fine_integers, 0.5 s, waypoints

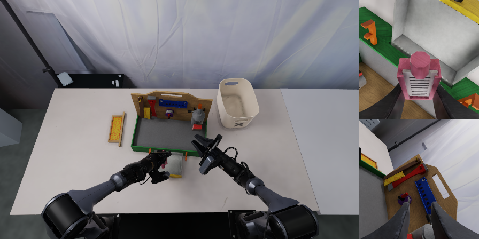R 301 -90 246, 68 73 -3, 42 -36 83, 26. L 285 60 106, 54 -36 -76, -17 84 -52, 34. Camera -7 -1 988, 48 -3 -88, -2 -100 2
30051,-9009,24635,13453,17058,21103,2558,28542,6023,10565,-4262,25194,-6439,3372

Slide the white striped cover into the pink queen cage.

29755,-8944,24702,13402,17094,21171,2630,28425,4130,8818,-494,26702,-2204,0
